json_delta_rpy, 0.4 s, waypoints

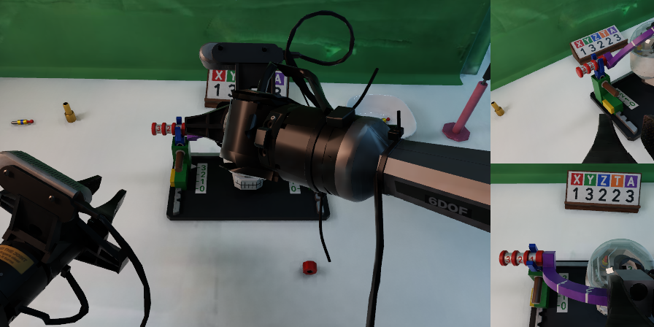R 421 25 167, 76 5 -64, 5 -100 -2, 22. L 309 185 152, 90 -30 -31, -39 -89 -25, 25. Camera 17 30 537, 67 -1 -75, 1 -100 3

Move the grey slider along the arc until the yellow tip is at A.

{"right": {"position": {"x": -0.5, "y": -16.6, "z": -2.1}, "rotation": {"roll": 9.0, "pitch": -2.3, "yaw": 8.1}, "grip": 0.10}, "left": {"position": {"x": -0.1, "y": -0.4, "z": 0.0}, "rotation": {"roll": 0.2, "pitch": -0.4, "yaw": 0.1}}}
